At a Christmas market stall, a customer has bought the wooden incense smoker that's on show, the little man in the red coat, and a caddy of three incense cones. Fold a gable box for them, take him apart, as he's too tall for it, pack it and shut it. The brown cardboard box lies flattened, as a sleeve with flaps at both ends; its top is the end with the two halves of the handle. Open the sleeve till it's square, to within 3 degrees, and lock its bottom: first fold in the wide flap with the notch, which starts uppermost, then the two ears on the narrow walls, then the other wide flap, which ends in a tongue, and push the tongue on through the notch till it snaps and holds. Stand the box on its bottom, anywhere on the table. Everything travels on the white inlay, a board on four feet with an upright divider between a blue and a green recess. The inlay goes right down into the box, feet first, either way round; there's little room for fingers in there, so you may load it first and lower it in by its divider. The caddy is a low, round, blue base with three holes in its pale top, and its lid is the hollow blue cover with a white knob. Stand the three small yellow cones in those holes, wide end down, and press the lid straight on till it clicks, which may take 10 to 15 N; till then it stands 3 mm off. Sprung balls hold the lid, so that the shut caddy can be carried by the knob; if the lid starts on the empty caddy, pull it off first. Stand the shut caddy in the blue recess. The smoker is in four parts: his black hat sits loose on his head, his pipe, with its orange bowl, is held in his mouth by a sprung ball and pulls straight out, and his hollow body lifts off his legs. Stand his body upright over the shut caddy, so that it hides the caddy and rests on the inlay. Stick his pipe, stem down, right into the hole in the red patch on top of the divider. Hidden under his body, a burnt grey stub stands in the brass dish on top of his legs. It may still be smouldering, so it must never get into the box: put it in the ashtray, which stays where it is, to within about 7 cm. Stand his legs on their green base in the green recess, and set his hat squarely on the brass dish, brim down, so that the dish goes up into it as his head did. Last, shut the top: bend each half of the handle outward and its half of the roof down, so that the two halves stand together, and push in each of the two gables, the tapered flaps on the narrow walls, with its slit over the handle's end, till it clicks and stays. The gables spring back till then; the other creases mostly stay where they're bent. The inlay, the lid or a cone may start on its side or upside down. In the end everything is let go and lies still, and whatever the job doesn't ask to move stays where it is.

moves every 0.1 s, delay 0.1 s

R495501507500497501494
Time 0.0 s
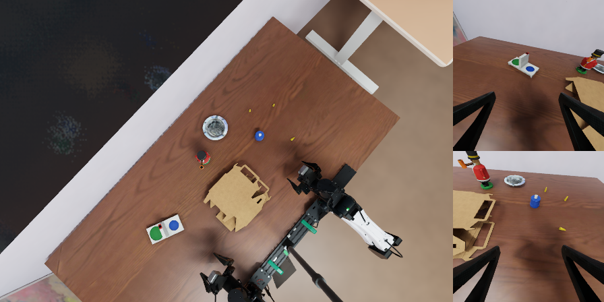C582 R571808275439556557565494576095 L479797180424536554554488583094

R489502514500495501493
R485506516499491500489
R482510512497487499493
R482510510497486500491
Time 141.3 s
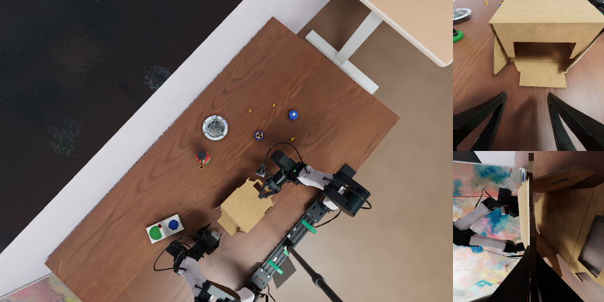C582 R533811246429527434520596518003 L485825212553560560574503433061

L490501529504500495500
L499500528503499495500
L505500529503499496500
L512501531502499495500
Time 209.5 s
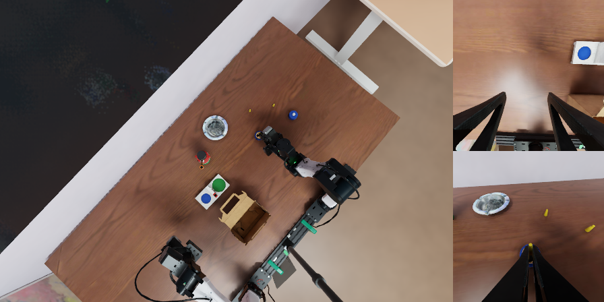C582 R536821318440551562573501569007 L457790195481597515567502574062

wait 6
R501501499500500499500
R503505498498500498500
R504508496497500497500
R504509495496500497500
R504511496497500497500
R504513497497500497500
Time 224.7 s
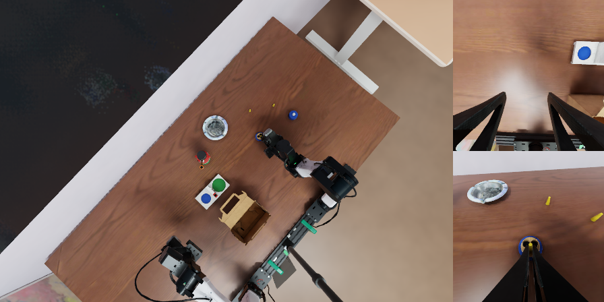C582 R538827315442556559573502569007 L457790195481597515567502574062

R501506500
R500505500
R500505500
R500506500
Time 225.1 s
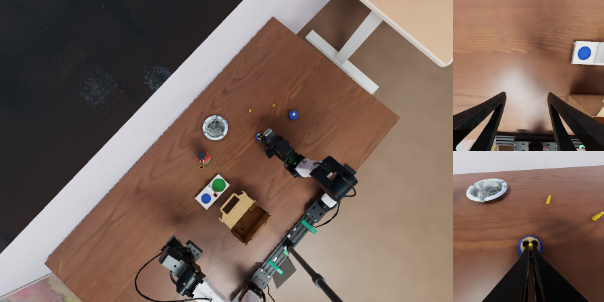C582 R538828315443556559573502569007 L457790195481597515567502574062

R501506500
R501506500
R501506499
R501506499
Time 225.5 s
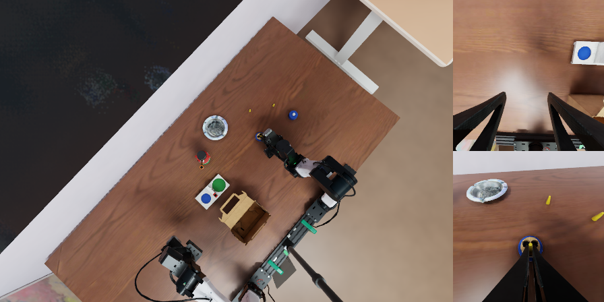C582 R538828315442556560573502569007 L457790195481597515567502574062

R501506499
R502506499
R502506499
R502506499
R501506498
R501505498498500498514
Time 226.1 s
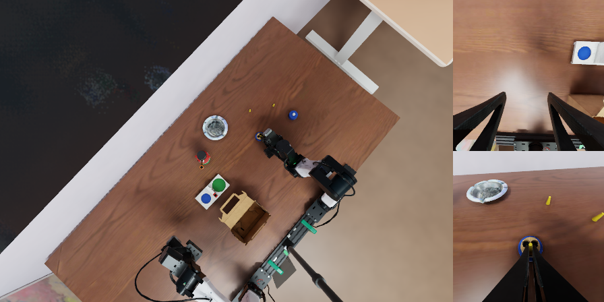C582 R538828315442556560573502569007 L457790195481597515567502574062

R502505499
R501504499
R499503496498498499494
R499499496498498499494
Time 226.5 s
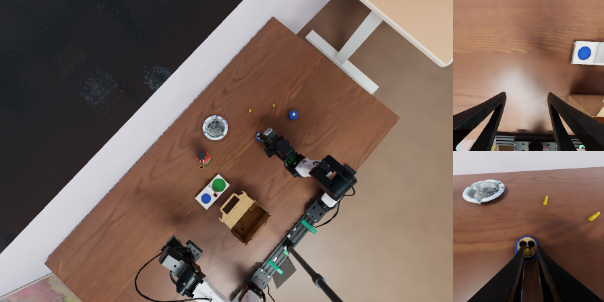C582 R538828316443556561574501568019 L457790195481597515567502574062

R499495497
R500488498
R500482499
R499476500501500501505
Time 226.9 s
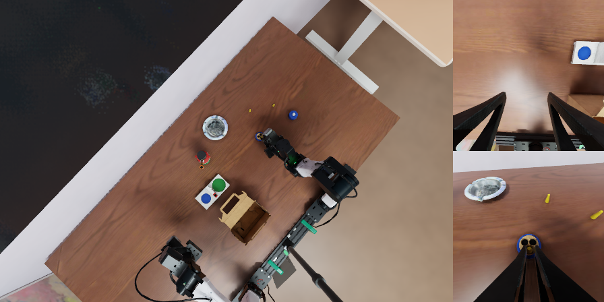C582 R539828314444559558573502568014 L457790195481597515567502574062

R495466504503500503505
R492462507505500505500
R490464509506500506500
R488468513505500505500
